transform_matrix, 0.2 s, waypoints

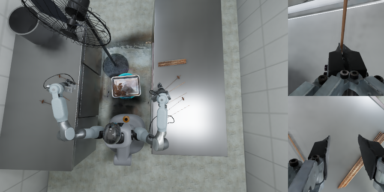R 493 -402 881, 56 -3 -83, 71 54 46, 33. L 498 461 875, 41 14 -90, -89 29 -36, 2. Camera 238 -254 2109, 11 1 -99, 3 -100 0
right matrix: -0.434 0.708 0.557 0.493 0.842 0.539 -0.029 -0.402 -0.321 0.456 -0.830 0.881; gripper: 0.033
left matrix: -0.206 -0.887 0.413 0.498 -0.948 0.286 0.142 0.461 -0.244 -0.362 -0.900 0.875; gripper: 0.002

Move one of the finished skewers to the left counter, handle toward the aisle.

right matrix: -0.418 0.715 0.561 0.495 0.818 0.565 -0.111 -0.427 -0.396 0.413 -0.820 0.874; gripper: 0.035
left matrix: -0.150 -0.919 0.365 0.503 -0.942 0.245 0.230 0.490 -0.301 -0.309 -0.902 0.871; gripper: 0.000
